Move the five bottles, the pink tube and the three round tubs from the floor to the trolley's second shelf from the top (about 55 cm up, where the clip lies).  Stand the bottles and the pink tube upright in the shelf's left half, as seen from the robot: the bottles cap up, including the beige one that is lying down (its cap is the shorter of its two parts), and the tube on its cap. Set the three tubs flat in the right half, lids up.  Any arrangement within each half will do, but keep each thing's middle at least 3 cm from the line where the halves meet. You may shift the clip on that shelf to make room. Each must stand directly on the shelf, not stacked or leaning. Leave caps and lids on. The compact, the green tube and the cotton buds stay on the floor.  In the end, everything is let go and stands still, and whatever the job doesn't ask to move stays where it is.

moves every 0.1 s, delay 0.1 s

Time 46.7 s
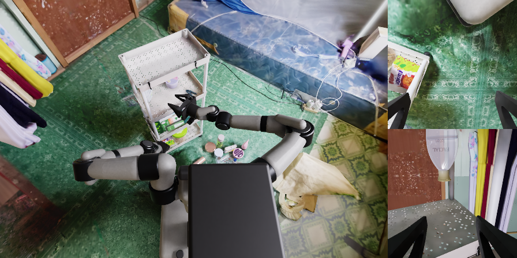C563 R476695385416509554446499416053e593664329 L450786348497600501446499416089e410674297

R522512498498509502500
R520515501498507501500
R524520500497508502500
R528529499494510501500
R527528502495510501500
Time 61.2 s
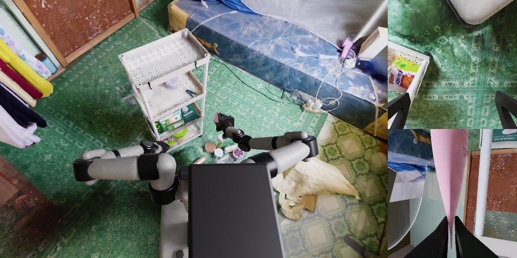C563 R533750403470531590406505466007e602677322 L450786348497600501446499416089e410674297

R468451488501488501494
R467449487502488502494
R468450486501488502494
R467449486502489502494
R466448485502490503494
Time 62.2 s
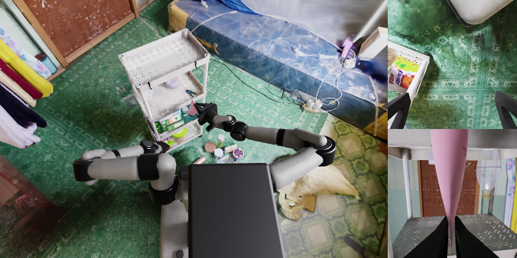C563 R499702385437524574424501435007e601656310 L450786348497600501446499416089e410674297

R474469485501494502494e489482496
R485483491500496501494e491487497
R493492496
hold
hold
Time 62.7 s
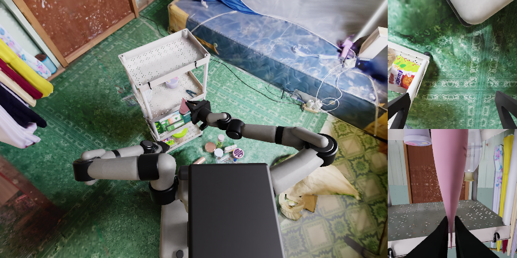C563 R491692380432522570428500430007e598651309 L450786348497600501446499416089e410674297

hold
R496501511500503502494
R493501520501507504494
R484502526501507503494
R476502525500505500494
R482500515e483498520
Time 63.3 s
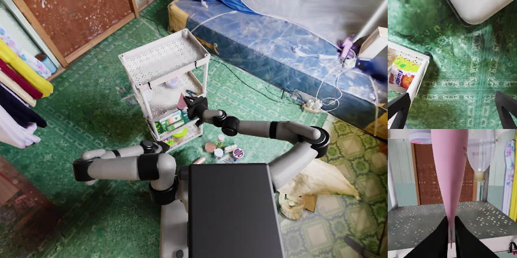C563 R487692389437519575423498436007e594652317 L450786348497600501446499416089e410674297

R482502514499501499494
R479501522500503499494
R473498527501504500494
R472504523499503500494
R482503515
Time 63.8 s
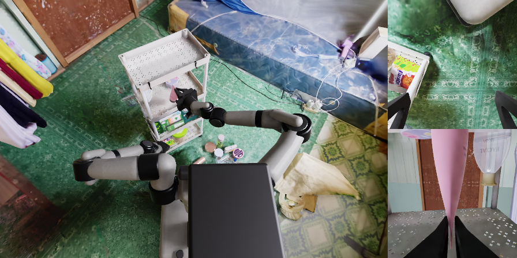C563 R477692399441520578420498440007e584653329 L450786348497600501446499416089e410674297

R483502516499502499494
R479504522498504498494
R478502523498504499494
R476505520497502498494
R476506524497503498494
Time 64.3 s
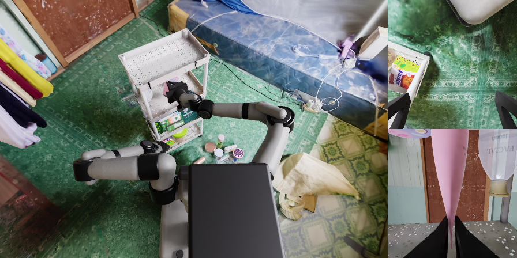C563 R467694409445523580417498444007e574656338 L450786348497600501446499416089e410674297

R481502519498503499494
R482504513498502499506
R484505515497502498500
R489503512
R490506505496499498500
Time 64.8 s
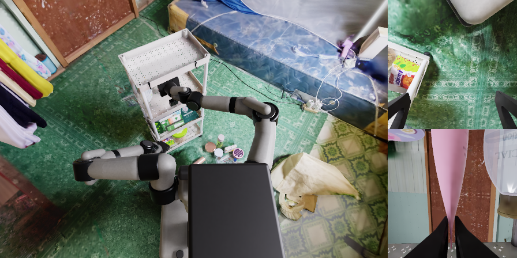C563 R459696419449528581415499447007e563660344 L450786348497600501446499416089e410674297

R490511503493497497500
R492507502495498498500
R494506502496499498500
R494507503495499498500
R495507505495500498500
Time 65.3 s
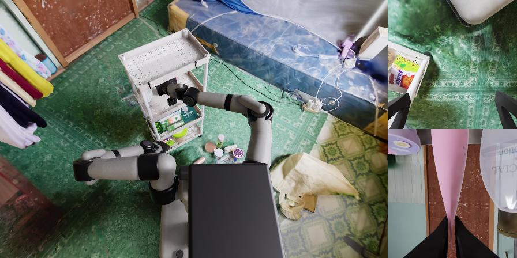C563 R456700421450538578416498446007e559661345 L450786348497600501446499416089e410674297

R495506503496500498500
R495504500
R495503500
R496504500499499499500
R496505500
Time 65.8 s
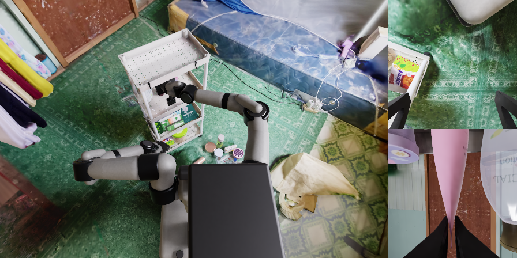C563 R455703423451543576415498447007e556661346 L450786348497600501446499416089e410674297

R496504500499499499500
R497504499
R498504499
R498503498
R498503498
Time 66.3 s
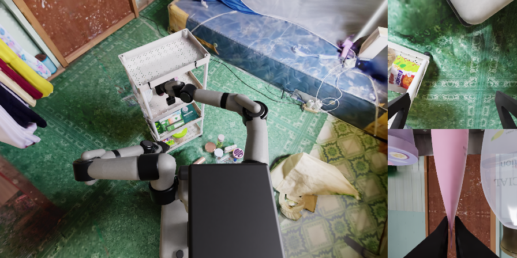C563 R454703423451543576416499446007e555662346 L450786348497600501446499416089e410674297

R498503498
R498503498
R498503498
R499502499
R500502499
R500502499
R500502499
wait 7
R500501500499500500527
R500501500499500500527
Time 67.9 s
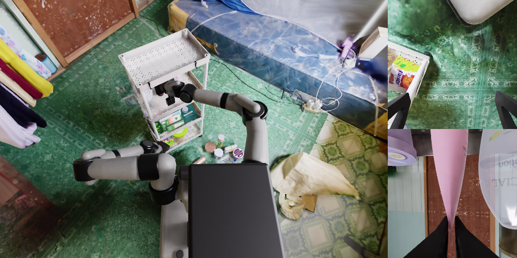C563 R453704423451544575416499446011e555662346 L450786348497600501446499416089e410674297

R500498501500500500517
R500492502
R500494502
R500495502
R500497502
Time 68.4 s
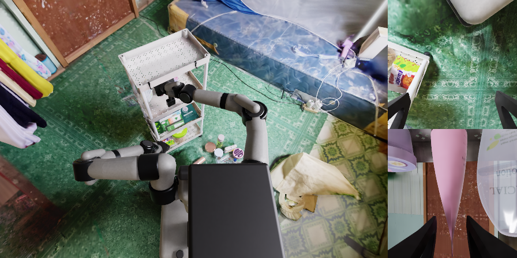C563 R453705422451545574416499445032e555662346 L450786348497600501446499416089e410674297

hold
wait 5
R509495494501502500500
R517489487503503499500
R523487482503503499500
R526488481
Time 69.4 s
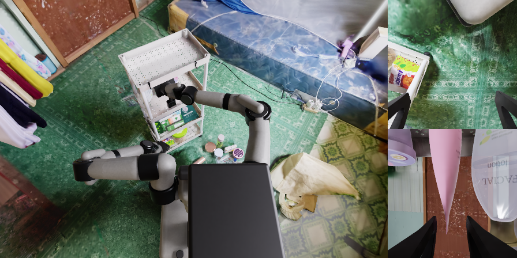C563 R455702418451544575416499445032e559660344 L450786348497600501446499416089e410674297

R527493478504498501500
R528495477507495504500
R522499487505496503500
R524500488505497503500
R525497481507495504500
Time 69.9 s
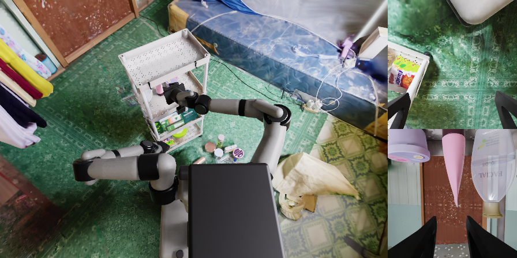C563 R466699407445537575419499441032e573655338 L450786348497600501446499416089e410674297

R531503475506495504500
R523499488505498503500
R521498486504498503500
R523498479506496504500
R525502481505496503500e525505480
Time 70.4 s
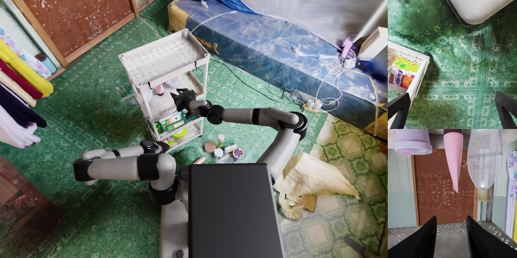C563 R477698397437526573424499435032e584655330 L450786348497600501446499416089e410674297

R523501487504498503500e521506483
R520500486504497504500
R521514492500502503500
R522524503498509501500
R520531506497511500500
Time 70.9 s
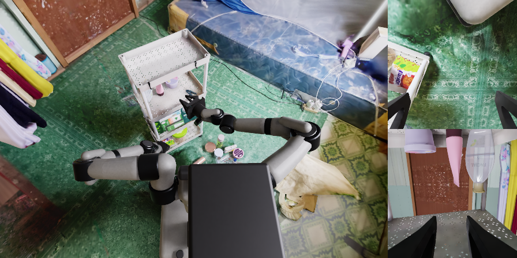C563 R487701392434520573426498433032e593657323 L450786348497600501446499416089e410674297

R517533503497509501500
R515529503497507501500
R515531504497507500500
R516532505497508500500
R516536504496509500500
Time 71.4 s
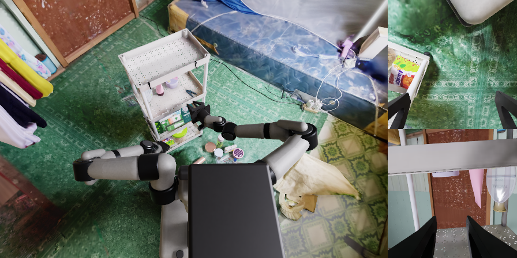C563 R495716394445523580417494444032e594663326 L450786348497600501446499416089e410674297

R511525502498506500500
R510524502498506500500
R514529504497508500500
R516537503496509500500
R511527501497506500500
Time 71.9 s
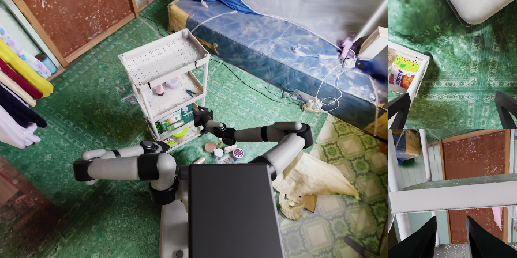C563 R502730397455528585411491456032e594670329 L450786348497600501446499416089e410674297

R510526501498506500500
R513529503498508500500
R516538502496509499500
R510527499497506500500
R509524500498506500510
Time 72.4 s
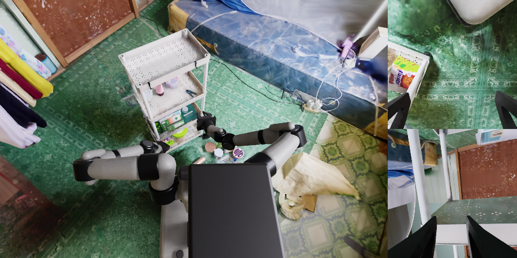C563 R508745399466533588406489468032e593679333 L450786348497600501446499416089e410674297

R512530501498507500510
R516538501497509499506
R511528498497506499500
R509525498498506500509
R513529501499508500509
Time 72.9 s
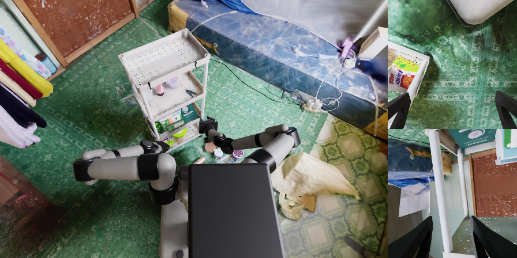C563 R514758400476536590403489479042e592688335 L450786348497600501446499416089e410674297

R516537499497510499506
R510527497498507499500
R509524498499506500509
R513529499499508500509
R516536498497510499505
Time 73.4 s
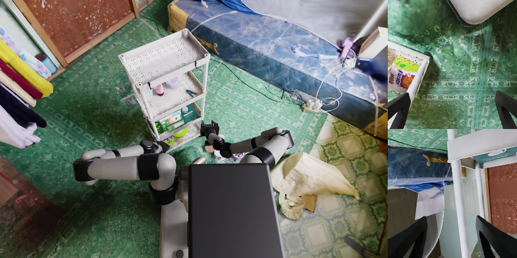C563 R520772401489539591401490492054e590697337 L450786348497600501446499416089e410674297

R509527496498507499500
R509524497499507500507
R512528498499509499507
R516535496498510499500
R509526494498507499500
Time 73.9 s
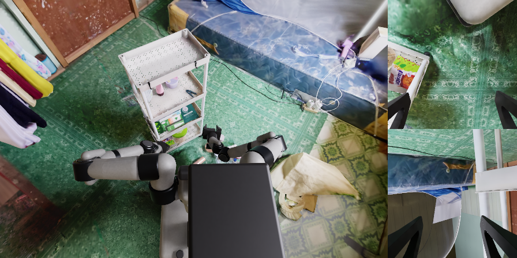C563 R527787401503542591401491507062e587708336 L450786348497600501446499416089e410674297

R509525495498507499500
R512528497499509499500
R516534495498511499500
R509527492498508499500
R509525492498508499500
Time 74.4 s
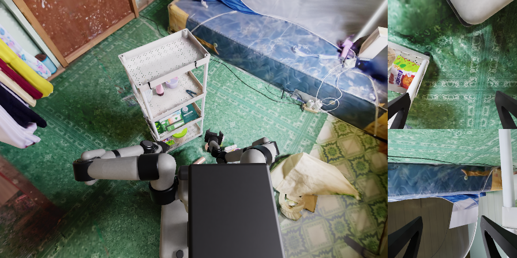C563 R534802400517545588403494522062e583719335 L450786348497600501446499416089e410674297

R512528494499510499500
R515531493499511498500
R509527490498508499500
R506520492499506500500
R507516495499506499500
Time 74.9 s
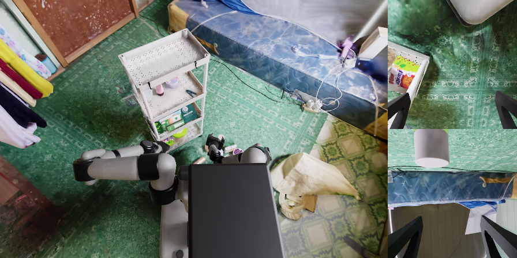C563 R540815398531546583407497536062e577729332 L450786348497600501446499416089e410674297

R507515495499505499500
R505514493499505499500
R504511494499504500500
R503508495499503500500
R502506497500502500500
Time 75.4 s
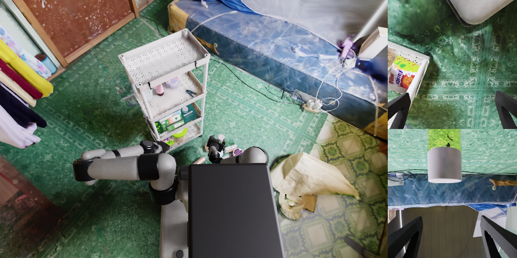C563 R543821397537546580410499543062e574734330 L450786348497600501446499416089e410674297

R503507497500503500500
R503507496
R501506496500502500500
R502505497
R500503498
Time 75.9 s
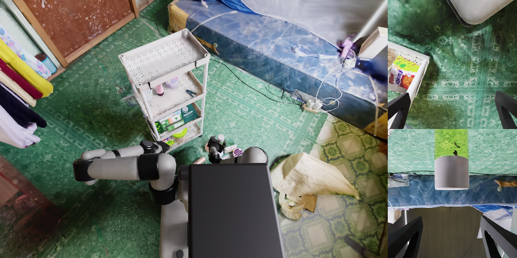C563 R545823397541546579411500546062e572736329 L450786348497600501446499416089e410674297

R499501498
hold
R499501498
R499501498
R498500499
R499500499
